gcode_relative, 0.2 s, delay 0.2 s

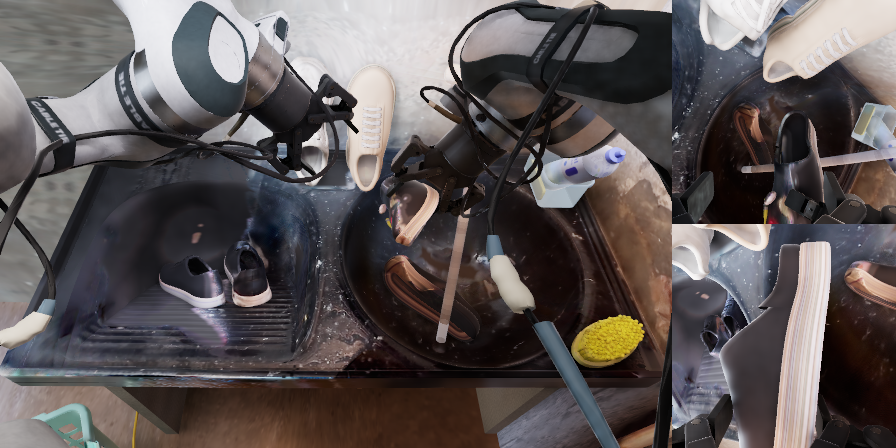R 449 -124 173, -4 51 -86, -32 -82 -48, 69. L 497 -4 240, 17 -55 -82, 41 -71 57, 89. Camera -2 7 707, 61 -2 -79, -1 -100 2

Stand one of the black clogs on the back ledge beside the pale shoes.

T1 G91 G1 X-3.2 Y6.9 Z9.9 A1.2 B0.1 C2.2 S28.0
T2 G91 G1 X-3.0 Y-4.8 Z0.3 A-2.0 B0.9 C0.9 S88.8
